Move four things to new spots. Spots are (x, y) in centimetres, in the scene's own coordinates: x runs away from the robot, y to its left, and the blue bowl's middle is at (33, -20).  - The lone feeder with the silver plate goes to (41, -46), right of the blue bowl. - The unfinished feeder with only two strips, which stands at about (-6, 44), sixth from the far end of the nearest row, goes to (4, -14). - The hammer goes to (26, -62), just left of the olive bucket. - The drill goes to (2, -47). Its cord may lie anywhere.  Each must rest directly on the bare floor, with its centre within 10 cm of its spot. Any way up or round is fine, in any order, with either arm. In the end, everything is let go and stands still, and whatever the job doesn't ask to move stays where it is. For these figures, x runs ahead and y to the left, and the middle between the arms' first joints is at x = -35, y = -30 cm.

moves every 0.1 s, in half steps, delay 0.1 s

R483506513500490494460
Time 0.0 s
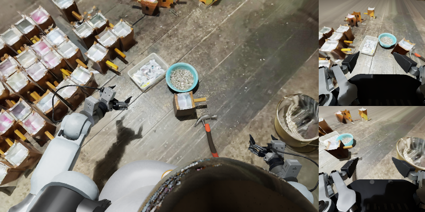C572 R613742295500558581600503498093e594672150 L461739346545558568583501445093e402678209

R465512524501482489460
R453518534504474484462
R448520537503468482480
R450522537503466481492
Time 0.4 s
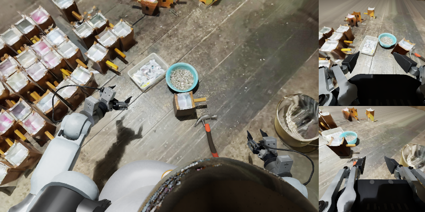C572 R605744301493557582599494512052e598673154 L461739346545558568583501445093e402678209

R454520536503466481500
R455520531503468481500
R457518533503468481500
R457518531503468481500
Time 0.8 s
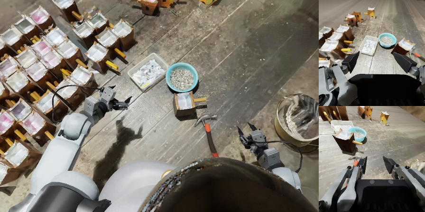C572 R595748308482557580591480535047e605674162 L461739346545558568583501445093e402678209

R461518532503468481500
R461518530503466481500
R463516531502466479500
R463518529502468479500
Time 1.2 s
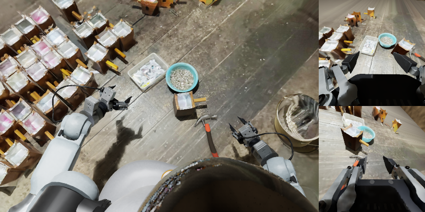C572 R587751314471558576577466555047e610676172 L461739346545558568583501445093e402678209

R461516530503468481500
R461516530503468481500
R462516534505468480500
R459516532505468482500
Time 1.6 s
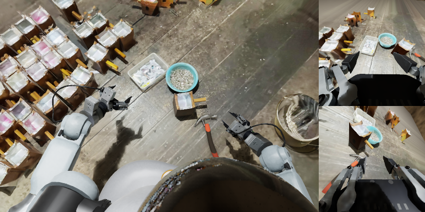C572 R579754320463562570556455570047e613678182 L461739346545558568583501445093e402678209

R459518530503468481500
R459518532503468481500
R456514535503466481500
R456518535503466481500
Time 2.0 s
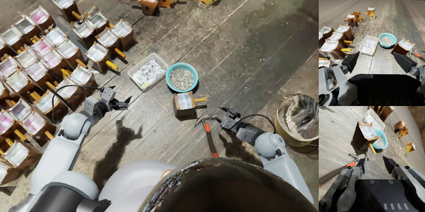C572 R570758326456566562531446579047e613680194 L461739346545558568583501445093e402678209

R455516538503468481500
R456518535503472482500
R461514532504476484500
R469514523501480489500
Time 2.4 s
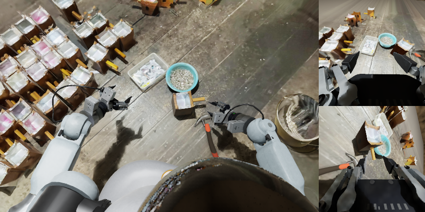C572 R561761333453570553505442581047e612682207 L461739346545558568583501445093e402678209

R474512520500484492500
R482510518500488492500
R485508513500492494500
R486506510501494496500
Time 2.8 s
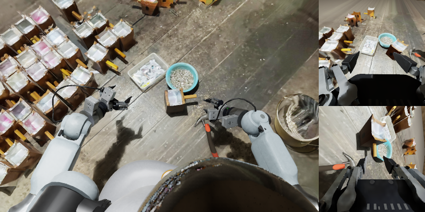C572 R556763336452573549493442581047e610682214 L461739346545558568583501445093e402678209

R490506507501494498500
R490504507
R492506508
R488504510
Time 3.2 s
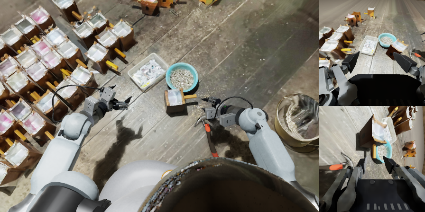C572 R554764338452573547489441580047e609683217 L461739346545558568583501445093e402678209

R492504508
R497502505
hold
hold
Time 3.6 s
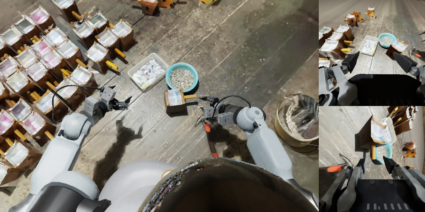C572 R552764339451573547489441580047e607684219 L461739346545558568583501445093e402678209

hold
R484512511
R469524521
R454534528499502498500
R455540533
R460546534500504500500
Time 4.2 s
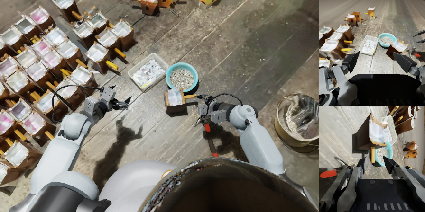C572 R546769344453574548489441580047e602686223 L461739346545558568583501445093e402678209

R470554535
R481564530498504499500
R488564532
R494560529
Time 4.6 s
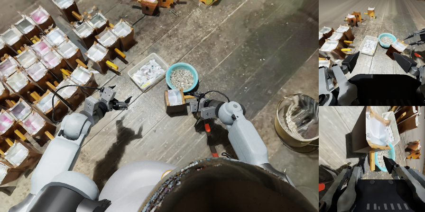C572 R540779351454574550491441580047e593688232 L461739346545558568583501445093e402678209

R499556525
R500546516
R501536512
R504520505498502501460
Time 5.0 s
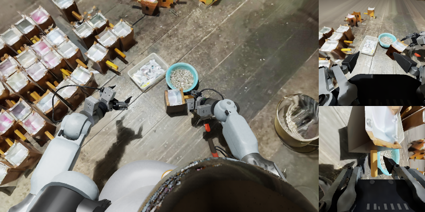C572 R538788356454574549491441580047e586687241 L461739346545558568583501445093e402678209

R502508501498500501460e503494510
R502502499500500500463e507494504
R502500499499500498481
R504500499500500500480
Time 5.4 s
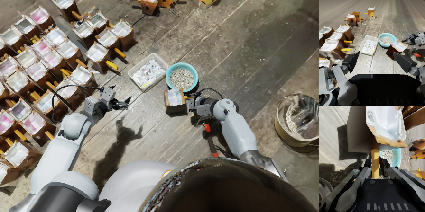C572 R538790357454574549491441581020e585687243 L461739346545558568583501445093e402678209

R502500499500500500481
R502480499
R502458499
R495436504
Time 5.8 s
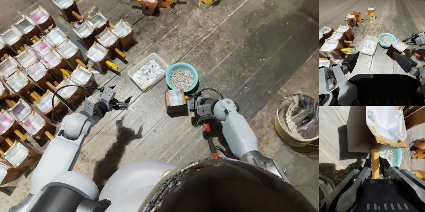C572 R540789356455575548491442581020e587687242 L461739346545558568583501445093e402678209

R490424507
R490448507
R491476507
R494494502
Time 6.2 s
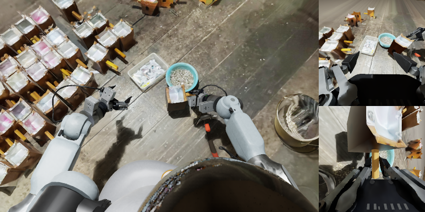C572 R539779356455575549491442581020e592686238 L461739346545558568583501445093e402678209

R496496499
R496496499
R496498501
hold
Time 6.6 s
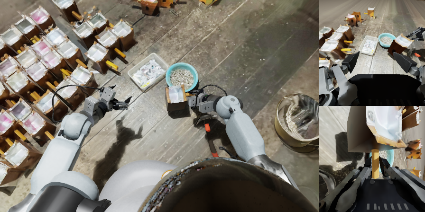C572 R539778356455574549491442581020e592686237 L461739346545558568583501445093e402678209

hold
R496498501
R498498501
R519498495500506500490
R542498488500514500490
R567502479500520500490
R572502476500524500490
R572500476500526500490
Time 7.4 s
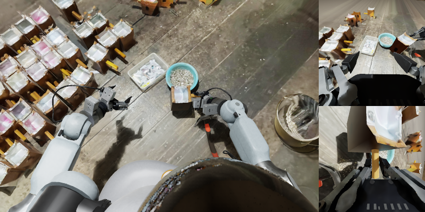C572 R548778354460574554500442581020e595687232 L461739346545558568583501445093e402678209

R569498479501526502490
R570498482501528502490
R574498483502530499490
R573498488502532499490
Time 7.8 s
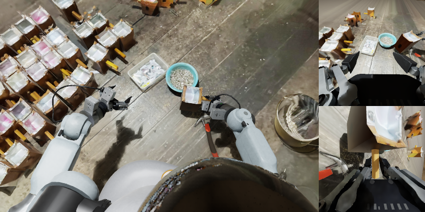C572 R563778350471574561517441579020e599688222 L461739346545558568583501445093e402678209

R573500492500532500490
R573498502500532500490
R575498508500532500490
R573500517501532502490
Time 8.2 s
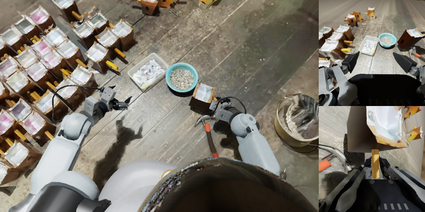C572 R578778350486574566534441573020e599690217 L461739346545558568583501445093e402678209

R569500524501532502490
R566502533500532500490
R562498545500530500490
R556498551500530500490
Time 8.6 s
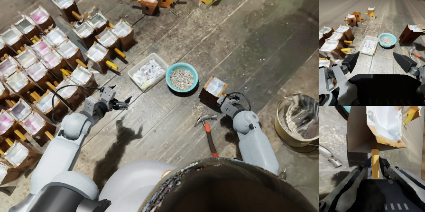C572 R591778355501574567550441564020e595691220 L461739346545558568583501445093e402678209

R558500552500530500490
R554508551500528500490
R555514549500526500490
R535512528500516500490
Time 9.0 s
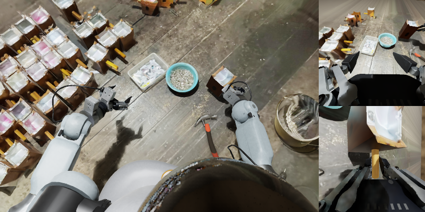C572 R601778366514573566562441552020e589690231 L461739346545558568583501445093e402678209

R530520519498514501490
R530528519498514501490e487482551
R527526523498514501490e487478556
R520516513499506498490
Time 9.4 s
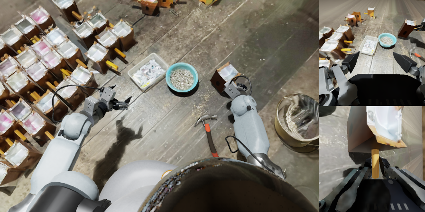C572 R607782371521574565568442545020e585688240 L461739346545558568583501445093e402678209

R512520505
R509524502
R509522504498502499490
R507518504
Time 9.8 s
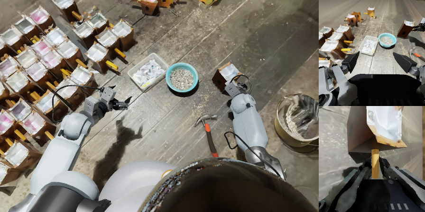C572 R609785373522573564568441544020e583685246 L461739346545558568583501445093e402678209

R507514502
R506516500
R506516500
R504516501
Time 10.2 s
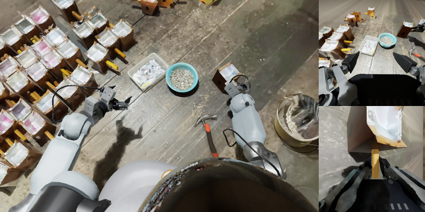C572 R610788374523574564568441544020e581683251 L461739346545558568583501445093e402678209

R506510500
R506506498500502500527
R504502499500502500527
R499502498500500500523e511494501
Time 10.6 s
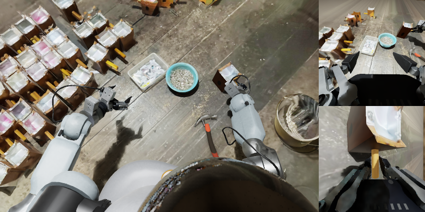C572 R611789375523573564568441543029e580682254 L461739346545558568583501445093e402678209

R501504496498500501509e513496501
R507504494
R503502497
R499502496
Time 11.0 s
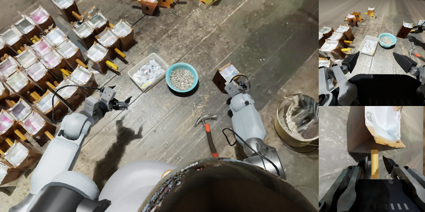C572 R611789375523574564568441543045e581681254 L461739346545558568583501445093e402678209

hold
hold
hold
R496486485
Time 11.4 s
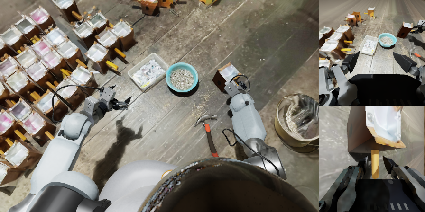C572 R611789375523574563568441543045e582682252 L461739346545558568583501445093e402678209

R490468472
R479452462
R466440462504498505500
R461446457505502511508
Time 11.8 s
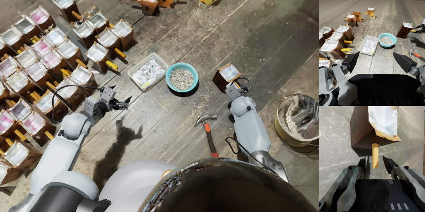C572 R610784367524575562569442543045e588687240 L461739346545558568583501445093e402678209

R462456453504504515508
R458474447501506518506
R460484445501506518500
R457496444501508518500
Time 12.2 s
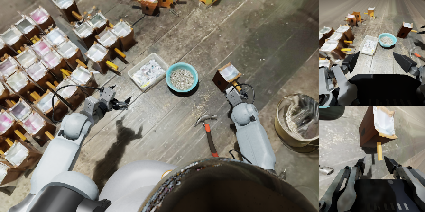C572 R603778356518576562576449540052e593691224 L461739346545558568583501445093e402678209

R458502439500508521500
R457504442500508521500
R461504442500510521500
R458506441500510521500
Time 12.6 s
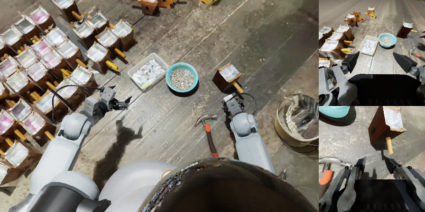C572 R595779344511579560585461535052e592694212 L461739346545558568583501445093e402678209

R460504441500510521500
R460504441500510523500
R461504442502510522500
R463506442502508520500
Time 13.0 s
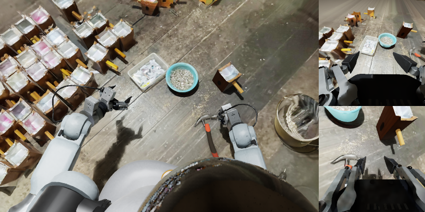C572 R587781332503580560593475529052e588695200 L461739346545558568583501445093e402678209

R460506441500508521500
R460506441499508519500
R460504441499508519500
R473502464499506513500
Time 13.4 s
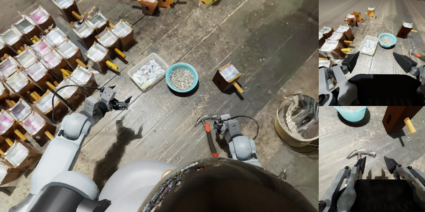C572 R579782320495580559597489523052e585696189 L461739346545558568583501445093e402678209

R477500471501504510500
R475498472501504510500
R473506462499504511500
R477502471500504508500
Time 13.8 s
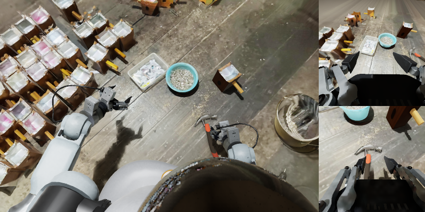C572 R575783313491580559598496520052e582695183 L461739346545558568583501445093e402678209

R481500478
R485500483
R486500487501502504500e507494488
R489498491e510494491
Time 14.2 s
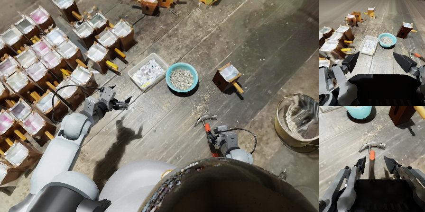C572 R572784309490580559598499518052e580694178 L461739346545558568583501445093e402678209

R490500488
R489500489
R488500487
R492500492
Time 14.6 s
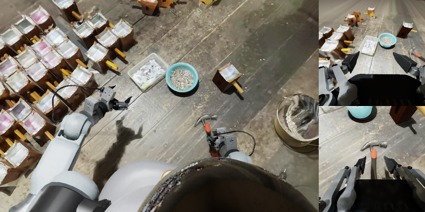C572 R570784306490580559598500518052e581694176 L461739346545558568583501445093e402678209

R495498495
hold
hold
hold
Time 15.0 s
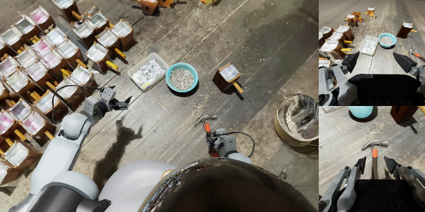C572 R569784306489580559598500518052e580694176 L461739346545558568583501445093e402678209

hold
R501516502
R501534504
R503552503498502501500
R501560504
R501562504498504501500
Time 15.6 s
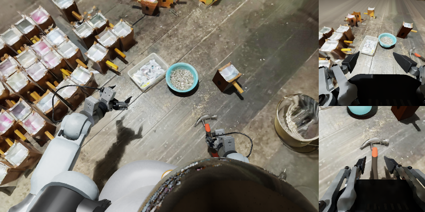C572 R570791306490579560598500517052e580695178 L461739346545558568583501445093e402678209

R501562504
R497554505e504506528
R499548502e510504526
R500536500
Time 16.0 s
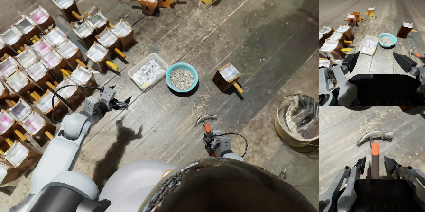C572 R570801308490580560599500516052e578696184 L461739346545558568583501445093e402678209

R502530499
R497516503500500500460
R497506503500500500460
R496500501500500500460
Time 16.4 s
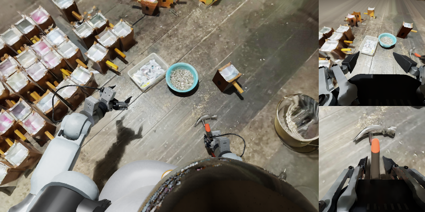C572 R570806308491580559599500516035e579697186 L461739346545558568583501445093e402678209

R499500502501500502475
R499500502501500502476
R498500501500500500476
R498500501500500500476
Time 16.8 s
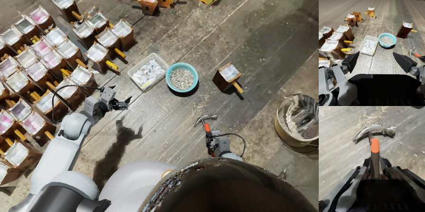C572 R570806308490580560599500516025e579697186 L461739346545558568583501445093e402678209

R498482501
R500464500
R501446504
R503436510
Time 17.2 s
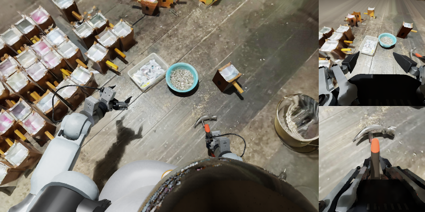C572 R570803306490581558599501516025e579696185 L461739346545558568583501445093e402678209

R501456510e519492486
R501478510e515494496
R501494504
R502494506
